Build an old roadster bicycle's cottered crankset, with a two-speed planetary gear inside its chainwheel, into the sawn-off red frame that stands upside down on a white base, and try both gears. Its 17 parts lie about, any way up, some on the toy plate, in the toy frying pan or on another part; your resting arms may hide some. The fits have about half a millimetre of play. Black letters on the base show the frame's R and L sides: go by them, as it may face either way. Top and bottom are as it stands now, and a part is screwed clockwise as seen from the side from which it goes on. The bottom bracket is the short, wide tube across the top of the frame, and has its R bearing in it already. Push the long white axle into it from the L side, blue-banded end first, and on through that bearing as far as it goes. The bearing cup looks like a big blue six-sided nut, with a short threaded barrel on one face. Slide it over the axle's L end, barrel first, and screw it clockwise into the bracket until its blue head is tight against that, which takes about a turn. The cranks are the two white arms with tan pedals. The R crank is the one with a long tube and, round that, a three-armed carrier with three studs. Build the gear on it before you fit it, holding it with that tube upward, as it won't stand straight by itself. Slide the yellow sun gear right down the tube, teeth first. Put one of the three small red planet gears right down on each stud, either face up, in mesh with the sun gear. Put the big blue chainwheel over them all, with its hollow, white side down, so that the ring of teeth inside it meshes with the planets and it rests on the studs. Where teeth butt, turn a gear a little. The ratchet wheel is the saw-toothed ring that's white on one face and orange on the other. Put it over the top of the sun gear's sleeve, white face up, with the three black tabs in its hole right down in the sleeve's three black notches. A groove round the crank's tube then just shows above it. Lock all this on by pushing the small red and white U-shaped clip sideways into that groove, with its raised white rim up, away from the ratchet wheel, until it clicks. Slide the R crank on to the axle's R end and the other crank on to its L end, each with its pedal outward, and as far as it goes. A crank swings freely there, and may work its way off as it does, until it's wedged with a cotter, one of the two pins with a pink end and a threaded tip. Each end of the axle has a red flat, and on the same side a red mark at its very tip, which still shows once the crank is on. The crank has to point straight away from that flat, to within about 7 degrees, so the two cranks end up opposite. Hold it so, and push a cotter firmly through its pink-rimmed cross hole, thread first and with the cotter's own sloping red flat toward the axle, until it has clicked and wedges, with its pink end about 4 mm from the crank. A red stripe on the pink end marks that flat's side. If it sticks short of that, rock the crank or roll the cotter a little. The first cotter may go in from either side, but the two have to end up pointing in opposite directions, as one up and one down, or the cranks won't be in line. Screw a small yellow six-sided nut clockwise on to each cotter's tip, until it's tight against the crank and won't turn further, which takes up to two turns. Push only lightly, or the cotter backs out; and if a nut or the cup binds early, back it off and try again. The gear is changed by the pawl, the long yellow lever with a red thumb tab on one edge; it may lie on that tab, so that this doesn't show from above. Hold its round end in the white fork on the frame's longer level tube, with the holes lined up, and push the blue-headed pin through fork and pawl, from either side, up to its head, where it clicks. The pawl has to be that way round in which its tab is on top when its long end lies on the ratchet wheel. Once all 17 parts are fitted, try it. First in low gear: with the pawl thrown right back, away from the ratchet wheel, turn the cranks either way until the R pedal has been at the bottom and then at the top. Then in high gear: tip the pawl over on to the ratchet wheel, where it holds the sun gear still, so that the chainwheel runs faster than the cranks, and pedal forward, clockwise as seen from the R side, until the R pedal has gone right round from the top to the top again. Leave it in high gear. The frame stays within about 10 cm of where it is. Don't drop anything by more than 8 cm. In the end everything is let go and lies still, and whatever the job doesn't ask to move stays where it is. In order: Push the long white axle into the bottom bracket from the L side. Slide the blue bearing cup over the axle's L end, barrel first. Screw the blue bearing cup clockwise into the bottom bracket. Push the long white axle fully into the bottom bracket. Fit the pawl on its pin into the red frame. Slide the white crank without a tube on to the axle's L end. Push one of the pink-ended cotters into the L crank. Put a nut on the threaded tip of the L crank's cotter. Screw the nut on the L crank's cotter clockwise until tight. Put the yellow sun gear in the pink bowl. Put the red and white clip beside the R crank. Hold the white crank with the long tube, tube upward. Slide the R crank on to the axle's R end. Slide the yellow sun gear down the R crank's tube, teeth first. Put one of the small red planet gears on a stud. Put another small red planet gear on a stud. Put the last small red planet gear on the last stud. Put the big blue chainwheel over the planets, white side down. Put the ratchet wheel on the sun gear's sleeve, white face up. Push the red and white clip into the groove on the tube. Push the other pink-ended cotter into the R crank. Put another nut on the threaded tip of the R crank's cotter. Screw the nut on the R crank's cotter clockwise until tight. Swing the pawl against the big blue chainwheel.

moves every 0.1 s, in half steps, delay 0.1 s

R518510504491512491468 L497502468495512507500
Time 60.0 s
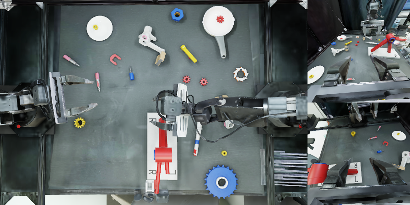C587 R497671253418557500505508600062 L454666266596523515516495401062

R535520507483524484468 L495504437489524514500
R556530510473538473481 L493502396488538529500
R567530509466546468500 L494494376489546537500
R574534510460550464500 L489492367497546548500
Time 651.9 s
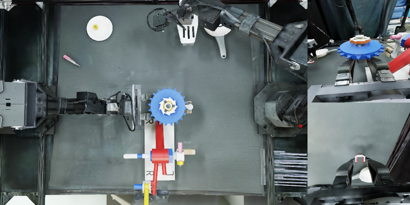C587 R529698325502600498500502600033 L511682256600500500500499400028

R496494502
hold
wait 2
R491486478500512500500
R484472454500522500500
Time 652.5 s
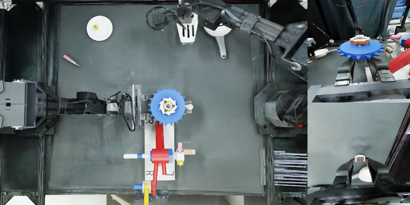C587 R528697326501600499502501600033 L511682256600500500500499400028

R471456420500532500500
R469448403497540499500
R471446394497544499500
R472446391496546497500
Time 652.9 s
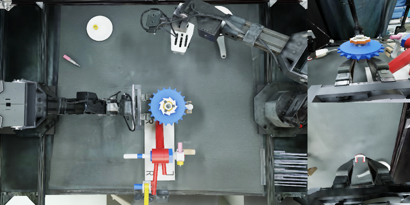C587 R522688313500600500524500597033 L511682256600500500500499400028

R474448395496546497500
R472448395498546496500
R466442396499546498500
R465440399499544498500
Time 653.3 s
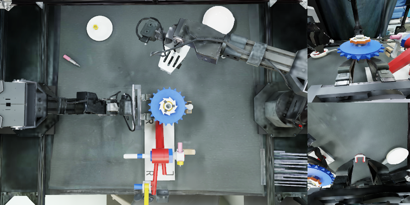C587 R517678294501600499553500585033 L511682256600500500500499400028

R465440399499544498500
R466442401499546498500
R466444401499546498500
R466446401499544498500
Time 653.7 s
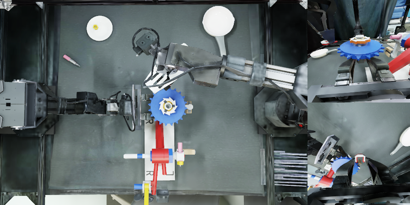C587 R511666276501600499576500565033 L511682256600500500500499400028

R475486428499530498500
R484530454499518498500
R492540484500510496500
R499534498500504496500
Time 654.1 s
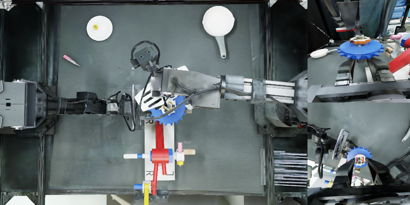C587 R506661264498600499586502550033 L511682256600500500500499400028

R504528500501502493500
R504528504501502493500
R504524503501500493500
R504524503499500494500
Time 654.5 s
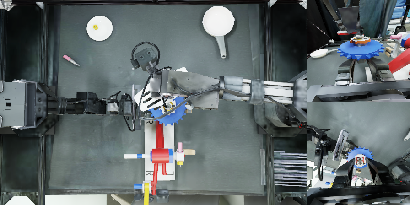C587 R506663263498600499587502549033 L511682256600500500500499400028

R504516503
R503510501
R501506502
R500504500
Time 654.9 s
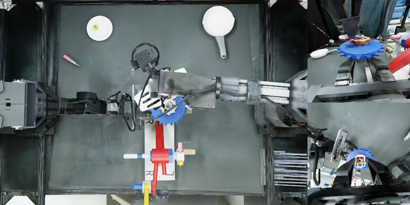C587 R506665263500600499587500549033 L511682256600500500500499400028

hold
hold
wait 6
R502500499500508500500
R504500500502518499500
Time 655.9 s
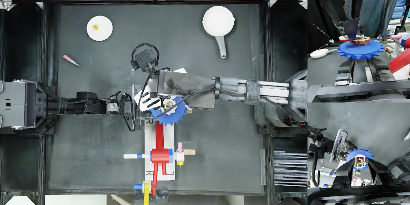C587 R506665263501600499587500549033 L511682256600500500500499400028

R505500502502528499500
R509498500502534499500
R511496499503536501500
R511494499503534501500
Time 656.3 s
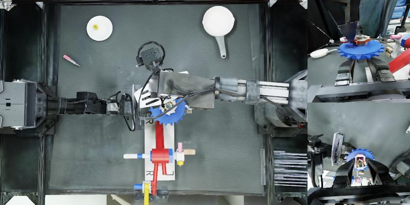C587 R507666263502600500594498533033 L511682256600500500500499400028

R510494497501528502500
R509496496500522500500
R510496493500518500500
R508496489501514502500
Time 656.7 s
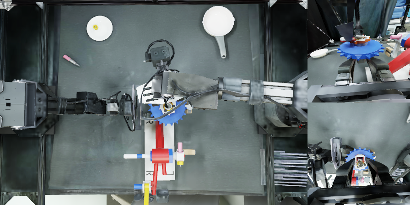C587 R508666264501600500599498516033 L511682256600500500500499400028

R507496492501508502500
R505496493
R504496494
R503496492
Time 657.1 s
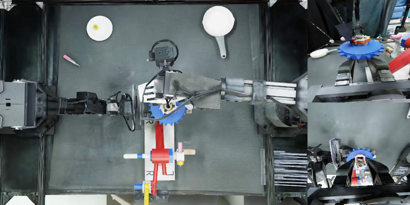C587 R509666263501600501599499511033 L511682256600500500500499400028

R503496492
R502496495
R502498495
hold
hold
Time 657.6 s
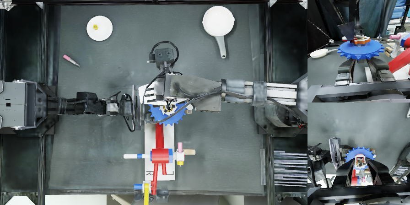C587 R509666262501600501599499512033 L511682256600500500500499400028

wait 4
R500500500
R500500496
R501498493
R500498491
R500500491
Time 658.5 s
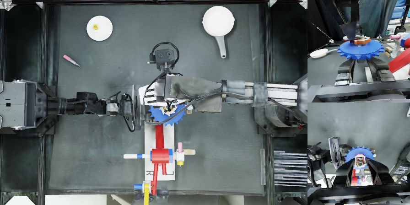C587 R509666262501600501599499512033 L511682256600500500500499400028

R501498493
R500500491
R500500491
R499500494
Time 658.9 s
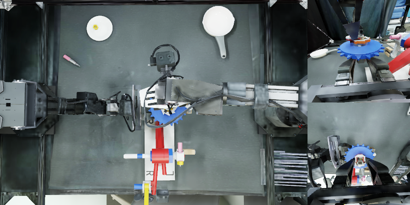C587 R510666260501600501599499511033 L511682256600500500500499400028

R498500496
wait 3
R498500496
R501500493
R501500488
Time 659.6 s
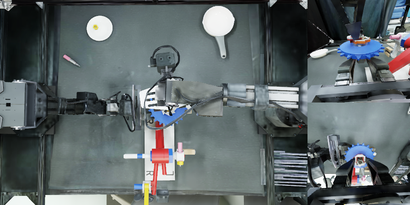C587 R510666259501600501599499511033 L511682256600500500500499400028

R500502487
R500500487
R501500484
R502500486 L501502506
